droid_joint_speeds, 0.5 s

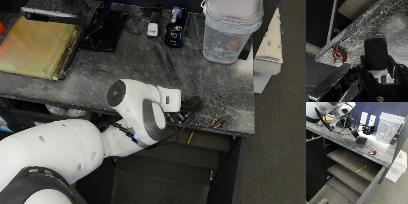R joints 55 57 -52 -107 1 168 69, 735 20 336, 47 -48 -75, 71 71 -1, 39. Camera 228 6 1110, 54 14 -83, 24 -97 0

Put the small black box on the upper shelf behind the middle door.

[0.11, -0.42, 0.04, -0.62, -0.17, 0.45, -0.28, 1.00]
